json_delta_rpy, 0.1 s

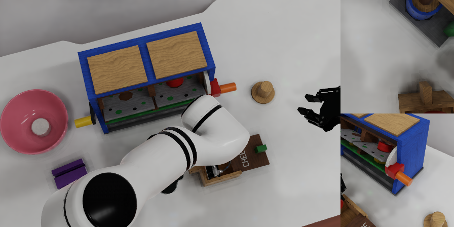R 341 -270 173, 51 43 -74, 65 -76 0, 27. L 309 -59 80, 1 -8 -100, 100 -4 2, 39. Camera 179 64 947, 28 -9 -96, -30 -95 0

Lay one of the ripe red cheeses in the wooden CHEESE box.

{"right": {"grip": 0.45}, "left": {"position": {"x": 0.6, "y": 0.1, "z": -7.3}, "rotation": {"roll": 0.1, "pitch": -0.1, "yaw": -0.1}, "grip": 0.43}}
